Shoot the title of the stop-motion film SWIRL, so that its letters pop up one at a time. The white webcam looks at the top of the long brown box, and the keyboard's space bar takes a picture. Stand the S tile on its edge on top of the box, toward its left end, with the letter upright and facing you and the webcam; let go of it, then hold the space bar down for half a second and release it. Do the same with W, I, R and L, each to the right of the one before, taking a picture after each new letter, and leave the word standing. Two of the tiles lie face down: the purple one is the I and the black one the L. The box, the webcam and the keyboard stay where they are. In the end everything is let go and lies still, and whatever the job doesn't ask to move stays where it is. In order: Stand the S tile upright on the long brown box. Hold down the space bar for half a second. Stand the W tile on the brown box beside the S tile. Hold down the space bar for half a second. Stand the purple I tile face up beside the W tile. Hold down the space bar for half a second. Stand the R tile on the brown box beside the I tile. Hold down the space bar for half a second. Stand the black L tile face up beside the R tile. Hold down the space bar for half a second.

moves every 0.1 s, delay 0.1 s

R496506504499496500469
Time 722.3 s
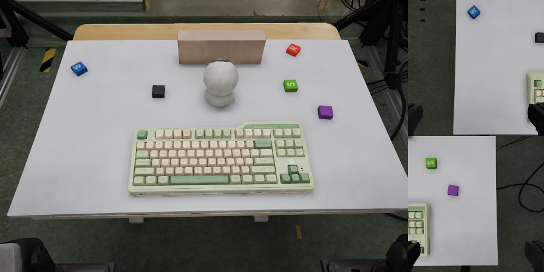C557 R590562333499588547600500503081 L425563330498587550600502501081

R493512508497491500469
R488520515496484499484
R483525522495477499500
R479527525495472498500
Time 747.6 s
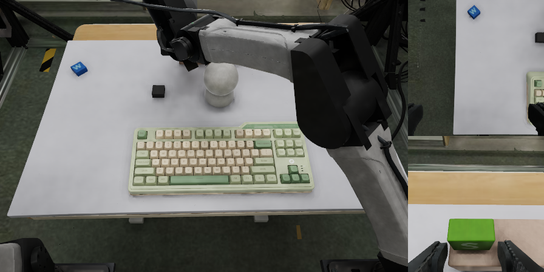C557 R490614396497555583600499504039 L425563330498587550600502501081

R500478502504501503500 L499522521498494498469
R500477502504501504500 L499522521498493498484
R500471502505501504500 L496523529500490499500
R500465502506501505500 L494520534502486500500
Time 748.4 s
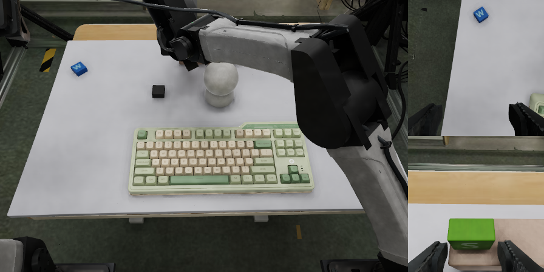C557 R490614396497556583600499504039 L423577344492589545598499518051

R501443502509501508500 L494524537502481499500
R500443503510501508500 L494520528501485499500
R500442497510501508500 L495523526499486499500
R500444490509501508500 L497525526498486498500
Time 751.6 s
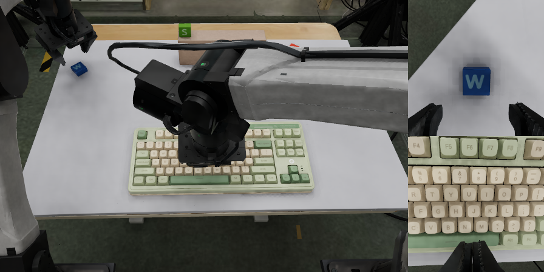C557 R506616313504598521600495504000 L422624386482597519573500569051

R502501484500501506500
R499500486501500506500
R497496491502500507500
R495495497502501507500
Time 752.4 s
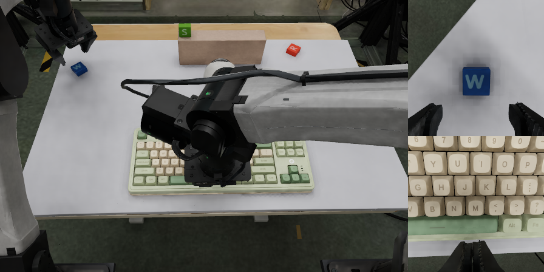C557 R508623307504599517600495504000 L422624386482597519573500569051

R495499502504500506500
R496497502503500505500
R496494502503500505500
R495492502503500505500
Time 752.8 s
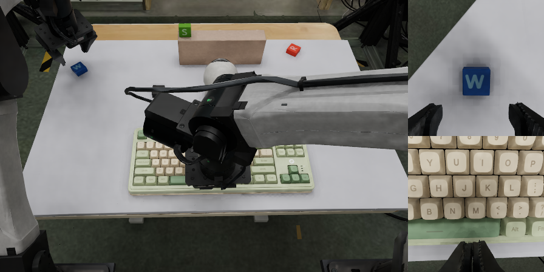C557 R508624307503598517600496504000 L422624386482597519573500569051

R496492502503500505500
R496492502503500505500
R496492502503500505500
R497492502503500504500
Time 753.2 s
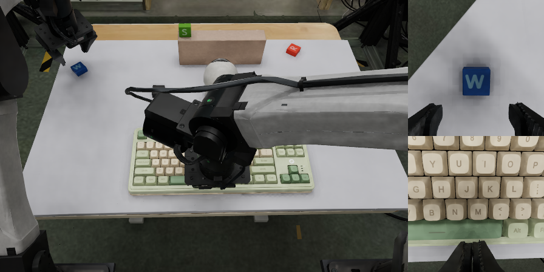C557 R507624308502598518600497504000 L422624386482597519573500569051

R498493501502500503500
R499496501
hold
hold
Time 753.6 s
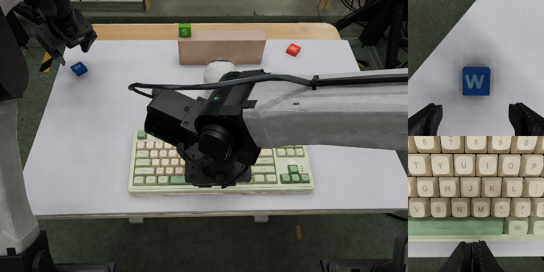C557 R507622308499598519600500504000 L422624386482597519573500569051

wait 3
R500508502 L499512502
R500515504 L498524504
R500520504 L497532504
R499522504 L497538502
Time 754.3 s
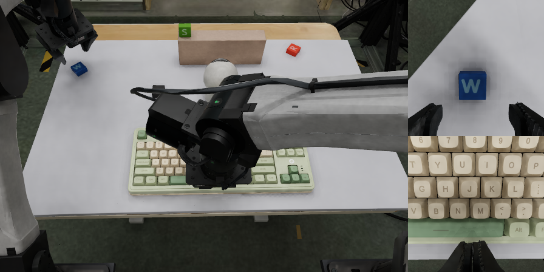C557 R507624307499598519600500504000 L422626387482596521573499569051

R499521504 L498534501
R499519504 L498526501
R500514504 L498517499
R500510503 L498512498
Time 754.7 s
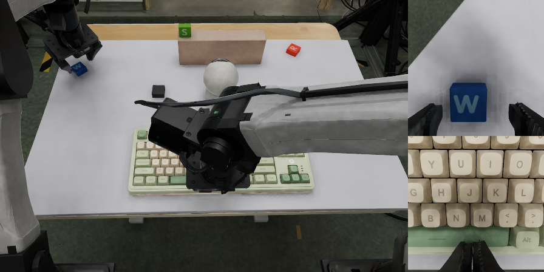C557 R507628308498598519600501504000 L422633389482596520573499569051

R500509503 L499510496
R501509502 L499510495
R504496501 L499510494
R506482500 L498510494
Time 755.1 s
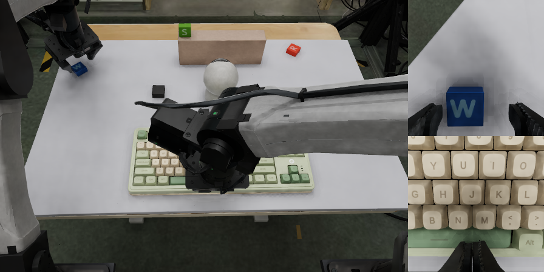C557 R506628308498598520600501504000 L422633389482596521573499569051

R512473496 L499509495
R516466494 L499506497
R518464492 L499504498
R514471494 L499502499
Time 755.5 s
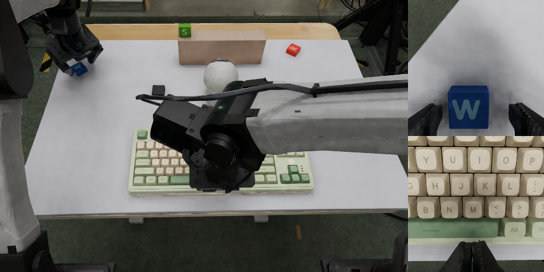C557 R510622306499598519600501504000 L422635388482596519573500568051

R514479494
R514485494
R515486493
R515486494
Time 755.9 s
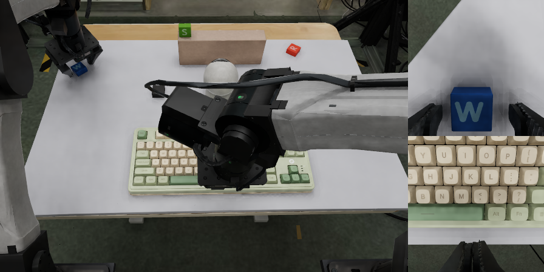C557 R512618305498598519600501504000 L422635388482596519573500568051

R514488494
R513489495
R513490495
R513490495
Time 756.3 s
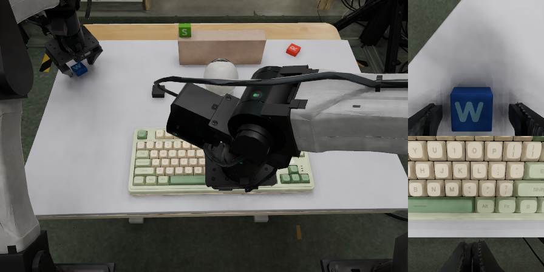C557 R515616304499598519600501504000 L422635388482596519573500568051

R511491496
R509492497
R507493498
R506494498
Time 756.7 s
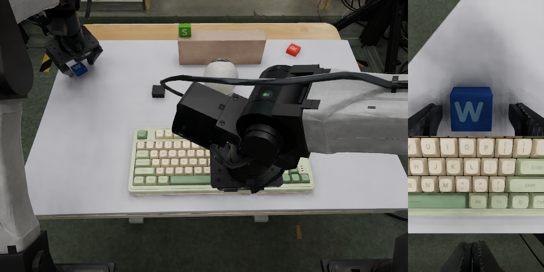C557 R516615303499598519600501504000 L422636388482597519573500568051

R505494498
R505494498
R504495499
R503497499
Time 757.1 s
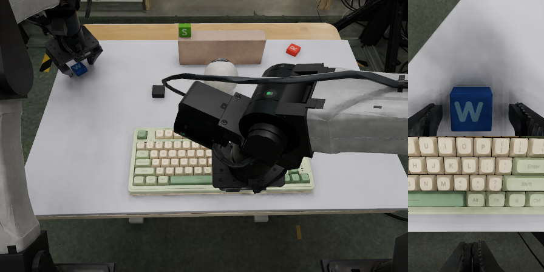C557 R517614303499598519600501504000 L422636388482597519573500568051

hold
hold
hold
hold
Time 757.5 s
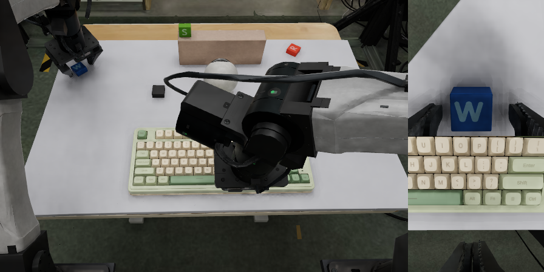C557 R518613303499598519600500504000 L422636388482597519573500568051

hold
L500499500501500500471
L500500500501500500471
L500500500501500500484
L500500500501500500493
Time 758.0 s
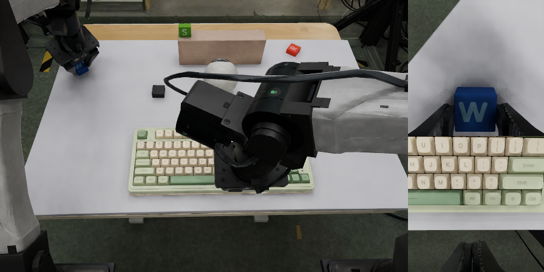C557 R518613303499598519600500504000 L422636388482597519573500568029

L500500500500500500493
L500499499500500500493
L500488499
L500477499
L504470493500493499490
L509464489501486500490
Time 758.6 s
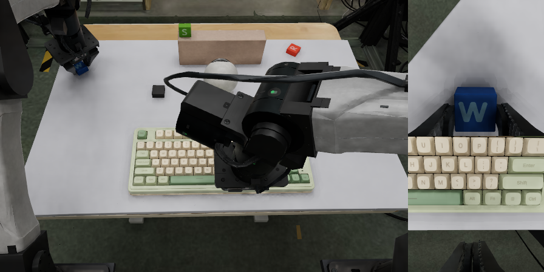C557 R518613303499598519600500504000 L422634387482597518573501569029

L520467480501481500490
L528466474503478501490
L529468476504480501490
L530474474504479501490
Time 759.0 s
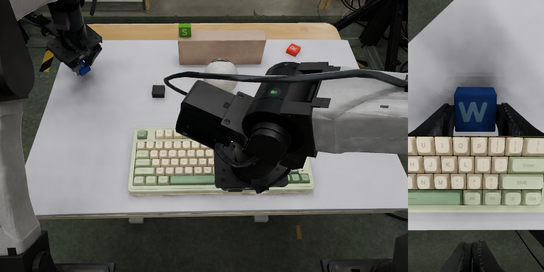C557 R518613303499598519600500504000 L429629381481597514560501580029

L527482474503478502490
L526487471502477502490
L526490473503477502490
L525490477505478502490
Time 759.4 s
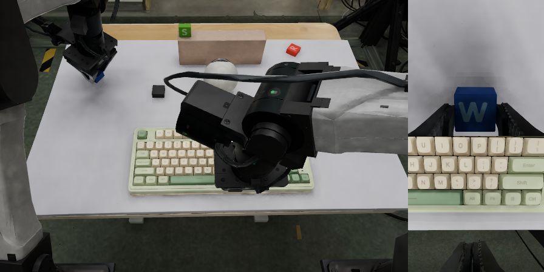C557 R518613303499598519600500504000 L439629373479597510545501589029

L521490481505480502490
L516489487506482502490
L508488493506487502490
L504490495504491502490
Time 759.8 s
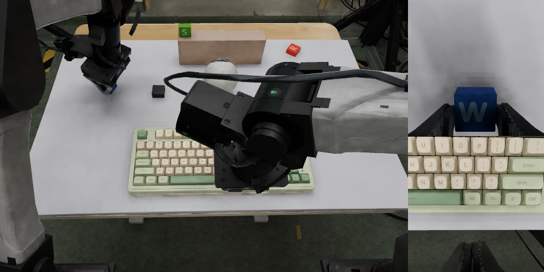C557 R518613303499598519600500504000 L446631368477597507531500595029

L503491496503494502490
L503492496503496502490
L504494495502498502490
L504494495501499502490
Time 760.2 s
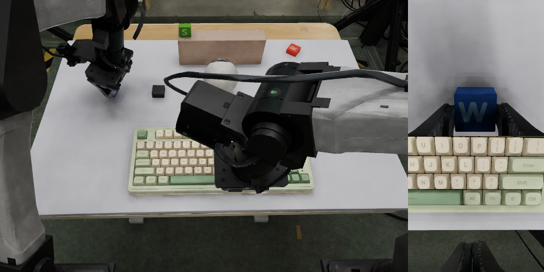C557 R518613303499598519600500504000 L447633366477597506527500596029

L504493497502499502490
L504494496502499502490
L503494496
L502492497
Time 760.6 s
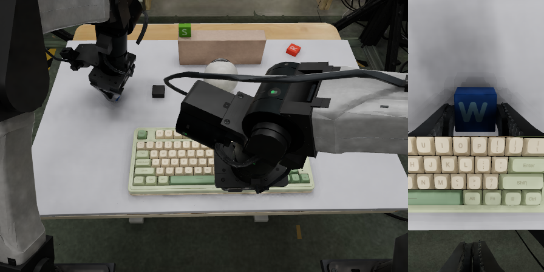C557 R518613303499598519600500504000 L448635365477597506527501596029

L501489499502499502490
L500489499502499502490
L500489499
L500489499
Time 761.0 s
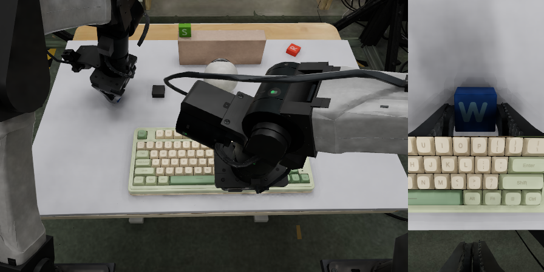C557 R518613303499598519600500504000 L448635365476597506527501596029

L500489499
L499490499
L498492499
L498496499
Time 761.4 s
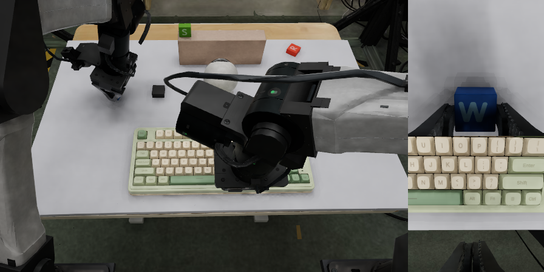C557 R518613303499598519600500504000 L448632365475597508526499596029

hold
hold
hold
hold
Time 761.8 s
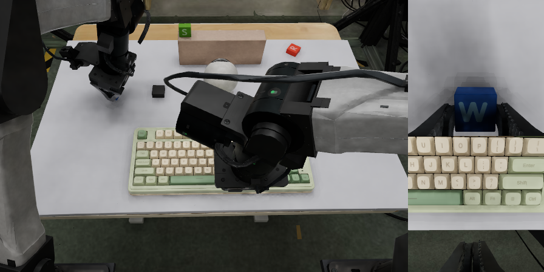C557 R518613303499598519600500504000 L448632365475596507526500597029

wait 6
L501506500
L501511501499499500490
L501514501
L501517502500499500490
L501517501
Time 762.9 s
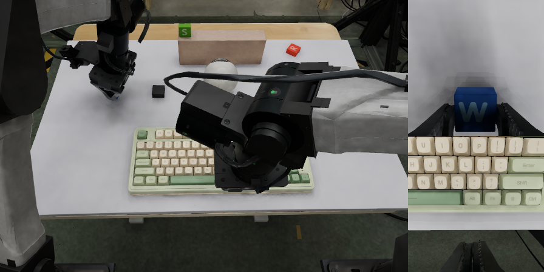C557 R518613303499598519600500504000 L448632366475596508526498597029

L500517499
L499517496
L499516495497500500490
L499516495496500500522
